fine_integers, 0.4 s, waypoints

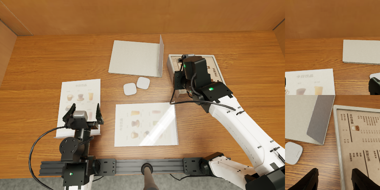R 370 -135 188, 65 10 -75, 9 -99 -6, 40. L 241 257 177, 99 2 -10, 1 -100 -6, 94. Camera 67 29 793, 34 0 -94, -1 -100 0
36995,-13546,18784,-28627,-1015,-10640,3978,24055,25709,17698,-22934,491,-20703,9360

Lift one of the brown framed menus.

51263,-4980,13652,-32368,-280,-12091,3991,24055,25709,17700,-22933,491,-20704,9360
